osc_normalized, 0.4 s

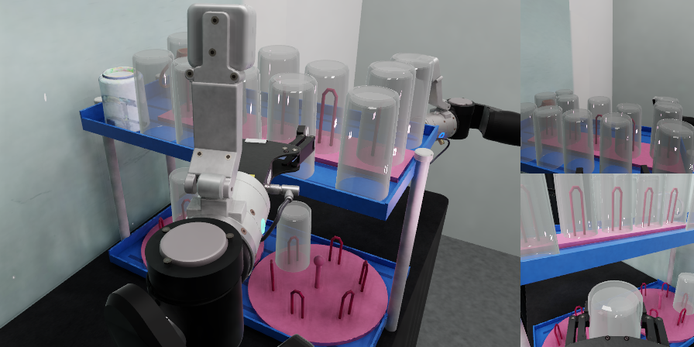R 389 -181 257, 49 87 2, 87 -49 -3, 55. L 397 181 421, 34 -94 0, -94 -34 0, 71. Camera 165 589 631, 44 -75 -49, -86 -50 0

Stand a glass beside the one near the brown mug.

[0.246, -0.212, 0.394, -0.023, -0.002, -0.027, -0.19, 0.000, 0.000, 0.000, 0.000, 0.000, 0.000, -1.00]
